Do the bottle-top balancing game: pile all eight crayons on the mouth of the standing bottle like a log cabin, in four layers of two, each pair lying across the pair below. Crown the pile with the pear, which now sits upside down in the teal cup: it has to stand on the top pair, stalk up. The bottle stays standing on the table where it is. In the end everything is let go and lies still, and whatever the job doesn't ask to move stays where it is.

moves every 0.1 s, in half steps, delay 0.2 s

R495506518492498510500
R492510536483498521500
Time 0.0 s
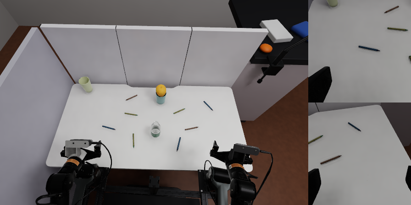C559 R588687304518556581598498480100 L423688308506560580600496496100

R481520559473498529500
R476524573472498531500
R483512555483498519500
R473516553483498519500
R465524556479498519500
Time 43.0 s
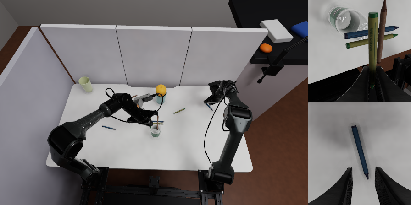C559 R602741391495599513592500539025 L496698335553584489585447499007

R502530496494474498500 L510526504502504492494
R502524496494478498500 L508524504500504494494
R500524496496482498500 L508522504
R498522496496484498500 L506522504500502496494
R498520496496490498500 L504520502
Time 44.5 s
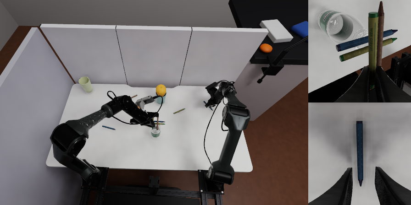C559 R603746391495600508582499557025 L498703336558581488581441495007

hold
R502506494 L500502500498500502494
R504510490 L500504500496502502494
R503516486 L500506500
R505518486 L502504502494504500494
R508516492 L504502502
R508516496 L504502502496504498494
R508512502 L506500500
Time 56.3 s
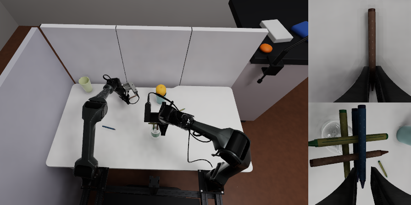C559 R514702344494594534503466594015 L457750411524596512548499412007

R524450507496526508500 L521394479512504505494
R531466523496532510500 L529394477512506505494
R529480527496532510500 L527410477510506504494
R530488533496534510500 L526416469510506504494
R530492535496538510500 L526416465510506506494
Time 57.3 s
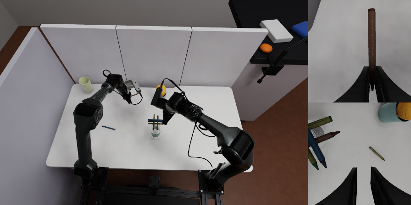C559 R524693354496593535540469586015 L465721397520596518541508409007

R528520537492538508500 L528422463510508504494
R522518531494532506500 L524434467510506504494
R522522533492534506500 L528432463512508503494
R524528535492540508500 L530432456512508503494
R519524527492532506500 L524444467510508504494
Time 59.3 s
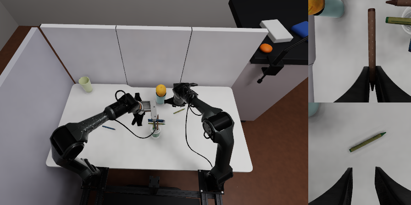C559 R544725377509598519600492496025 L491694355520592534507533406007

R509548514496552510500 L532478466518512493494
R507544514498552510500 L531478470518512493494
R507542514498552510500 L531480472518510491494
R505540512498552510500 L531482474518510491494
R504540510498552508500 L529484477518508491494
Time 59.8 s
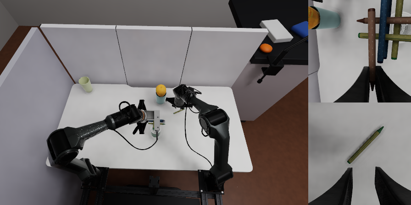C559 R546735378510599513593496462025 L496694346522589539499540409007

R504536508496552508500 L527486481518508491494
R502534506496550508500 L525486485518506491494
R502522504498536506500 L522484491514504491494
R502520502498536504500 L520484493512504491494
R502518502496536504500 L520484493512504491494
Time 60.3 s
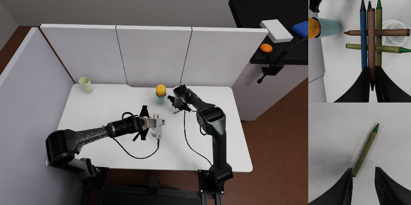C559 R547742379509599509576499434025 L499696341525586545495548412007

R502518502496534504500 L518484495512504491494
R502520498496538504500 L518486495514502491494
R502520496494544504500 L518486495513502489494
R502518494494542504500 L518486495511502489494
R504516494494536502500 L518484497511504489494
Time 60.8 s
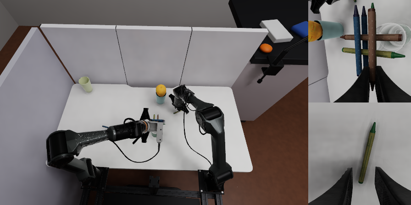C559 R546745380508599508559501419025 L500697339525583550494552415007

R504512492494522500500 L518482499508504492494
R504508492496512500500 L516480499506502492494
R504506492496506500500 L514480501506502492494
R504506492 L514480501506502492494
R504506492 L514480501504502492494
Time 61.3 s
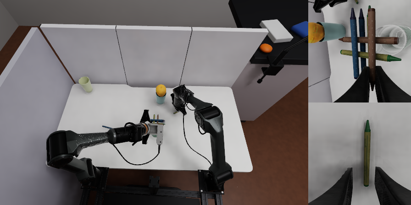C559 R546746380508599506547502412025 L500698339526581552495555417007

R504506492 L514480499504502494494
R504504492 L512482499504502494494
R502504492 L510484502504500494494
R502504494 L506486504
R502504494 L504490504
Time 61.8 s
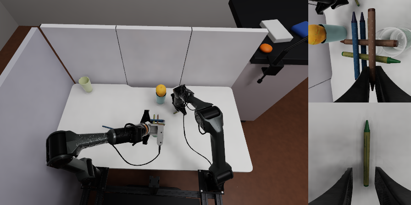C559 R546746380508600505546501411025 L501696338528580553495556417007

R502504496 L504496502
L502498500
hold
hold
hold
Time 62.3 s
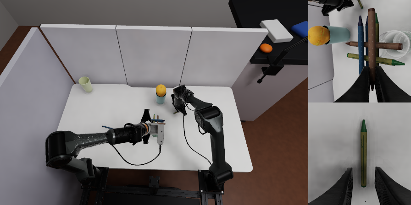C559 R547747379508600504545500411025 L502695339530579553496557418007

R494504496 L496504502
R486508493 L492506506
R482512491 L490508508500502502494
R478516493 L487512511
R476518495 L485516511
R476518499 L485518511
R482516503 L486520509
R486516505 L486520509498502504494
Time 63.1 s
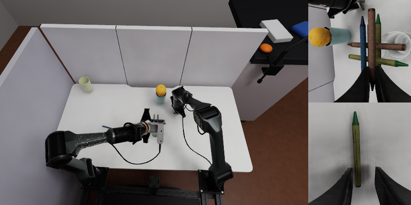C559 R545750376509600501544497410025 L502695340531579553496557418007

R488512505 L488518507
R488508505 L488518505
R490504506 L490516500
R490500506 L490516500
R490500506 L490516500
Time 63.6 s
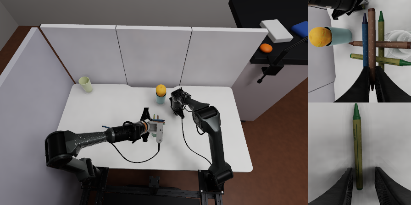C559 R544752376509600502543498410025 L502696341532578553495558418007

R490500506 L490516500
R490500506 L492514498
R492500504 L494512498
R494500504 L498508498
L498504500
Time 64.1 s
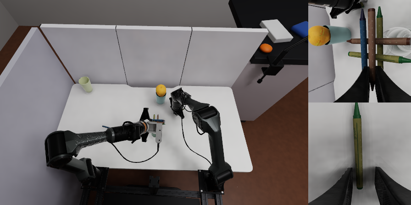C559 R543752376508600503544499410025 L500697341531579553494557418007

R502500502500500498474 L500504500500500500514
R502500502500500500475 L500502500500500500510
R502500502500500500488 L500502500500500500506
R502500500500500500494
R502500500500500500494
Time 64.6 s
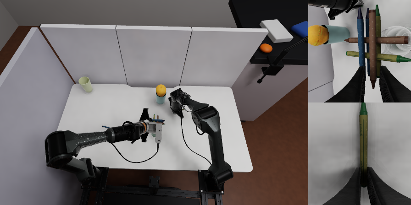C559 R543752377508600504545500411007 L500698341531579553494557418016

R502500500500502500494
R502488500 L496490492
R502474500 L493480486
R504448498500498500494 L475464481496494496500
R504422498502496502494 L461446476492486494500
R504400500504494504494 L447450489490476492500
R502392502504494506494 L442462501488468491500
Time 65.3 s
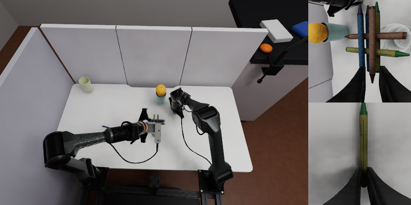C559 R543749376509600503545499411007 L497695340529580552498555417016

R500412500502494506494 L454472508492472490500
R500412498504494508494 L453478518491466488500
R500408498506494508494 L451484522491464488500
R500420498506494508494 L457486520492468490500
R502414500512494509494 L455492518491466488500
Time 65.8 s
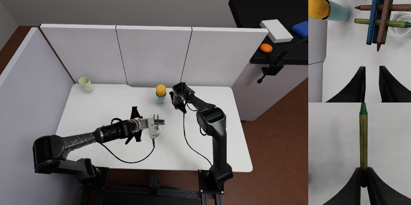C559 R543732377506600507550503413007 L487692341523583551517549414016

R502408498517494511494 L449498519491462488500
R502424498513494511494 L459498514494468490500
R502422498515494511494 L455508512492466490500
R502418496517492511494 L449514513489462489500
R502434496514494509494 L458510508492470490500
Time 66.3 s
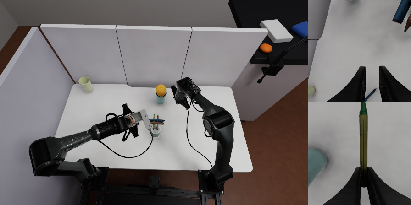C559 R543718378500599516553513416007 L478693345516584551539542418016

R498428492516492509494 L460514508493466488500
R495422488519490511494 L458518510493462486500
R487414481521486511494 L453526512491456484500
R479410475521484513494 L451530514491452484500
R470422463516480509494 L453532512491452482500
